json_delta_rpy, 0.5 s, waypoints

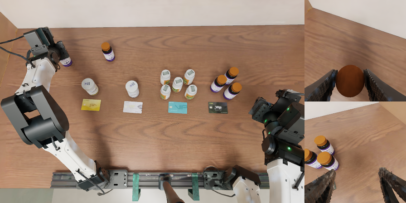R 266 -369 175, 74 -33 -58, -41 -91 0, 69. L 538 478 123, 68 29 -67, 39 -92 0, 40. Camera 63 39 788, 33 2 -94, 0 -100 -2

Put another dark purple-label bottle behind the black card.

{"right": {"position": {"x": -0.2, "y": -0.1, "z": 0.0}, "rotation": {"roll": 0.1, "pitch": 0.0, "yaw": 0.0}}, "left": {"position": {"x": -17.0, "y": -153.4, "z": 102.1}, "rotation": {"roll": 2.1, "pitch": -5.0, "yaw": -23.4}, "grip": 0.00}}
